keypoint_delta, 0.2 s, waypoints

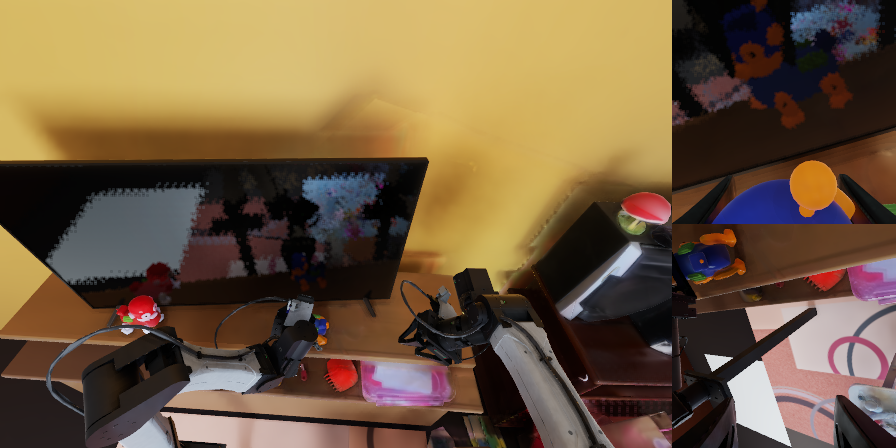R 180 638 263, -57 81 13, 76 59 -28, 49. L -91 736 398, 3 37 93, 97 22 -12, 51. Camera 836, 1 71 70, 100 -2 0

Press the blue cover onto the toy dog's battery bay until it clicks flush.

R500500500497497501503502499 L500500500512503499488497501
